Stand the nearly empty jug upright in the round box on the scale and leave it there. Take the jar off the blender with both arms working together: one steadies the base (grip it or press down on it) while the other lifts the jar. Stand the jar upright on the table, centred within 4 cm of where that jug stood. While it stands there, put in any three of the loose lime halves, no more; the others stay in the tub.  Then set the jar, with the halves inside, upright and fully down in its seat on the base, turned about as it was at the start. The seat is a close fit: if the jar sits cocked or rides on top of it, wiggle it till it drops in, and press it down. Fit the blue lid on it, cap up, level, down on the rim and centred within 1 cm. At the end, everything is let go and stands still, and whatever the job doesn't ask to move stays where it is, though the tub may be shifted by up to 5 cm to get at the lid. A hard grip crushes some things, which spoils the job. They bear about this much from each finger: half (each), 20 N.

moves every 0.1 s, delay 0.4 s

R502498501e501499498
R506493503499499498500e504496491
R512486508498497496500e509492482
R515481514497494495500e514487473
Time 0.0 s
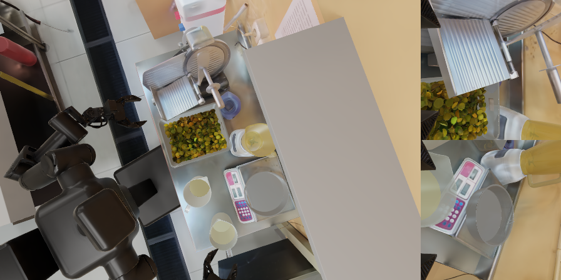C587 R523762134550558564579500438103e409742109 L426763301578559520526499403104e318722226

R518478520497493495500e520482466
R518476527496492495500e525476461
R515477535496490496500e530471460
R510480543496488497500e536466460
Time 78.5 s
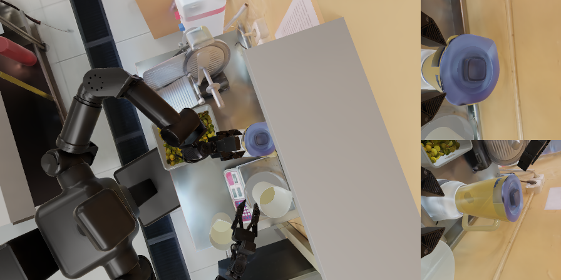C587 R544737197528547584595500468042e472686079 L534723259570570512517500401064e423664303

L502494500
L501496500
L501497501
L500498500
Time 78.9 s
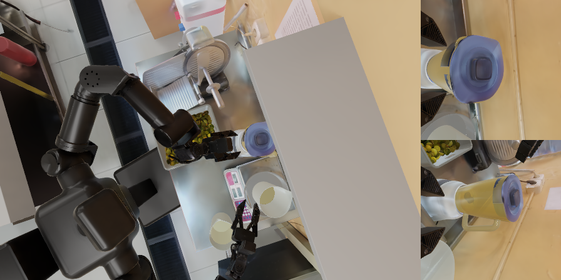C587 R544737197528547584595500468042e472686079 L530723258572569512517500401064e420665306

hold
hold
hold
hold
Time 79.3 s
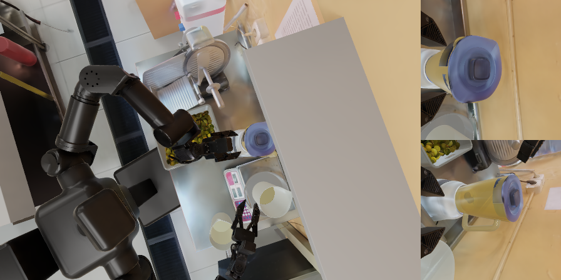C587 R544737197528547584595500468042e472686079 L530722259572568512517500401064e419665306

hold
hold
hold
hold
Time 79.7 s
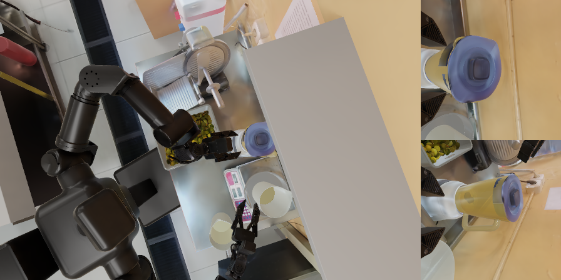C587 R544737197528547584595500468042e472686079 L530722258572568512517500401064e419665306

hold
hold
hold
hold
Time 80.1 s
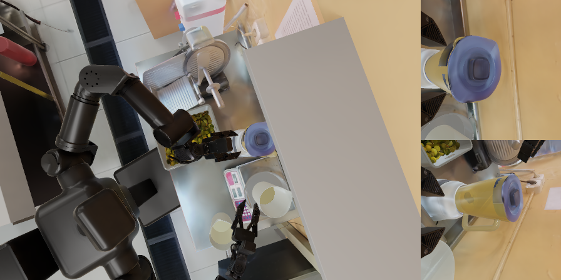C587 R544737197528547584595500468042e472686079 L530722258572568512517500401064e419665306

hold
hold
hold
hold
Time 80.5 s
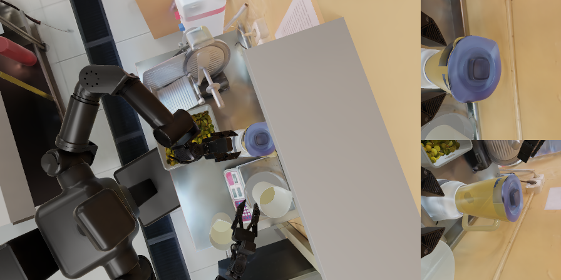C587 R544737197528547584595500468042e472686079 L530722258572568512517500401064e419665306

done
